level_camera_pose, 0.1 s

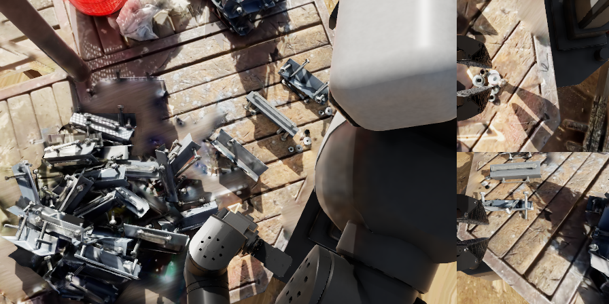R 267 1047 505, -26 87 -43, 54 50 68, 18. L 38 1128 -24, 12 99 -8, -58 0 -81, 27. Camera 1165, 0 99 17, 100 0 0
R567762376474587457554550568018 L509782244512599492442500419027

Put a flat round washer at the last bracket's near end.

L509782244511599492442500419026
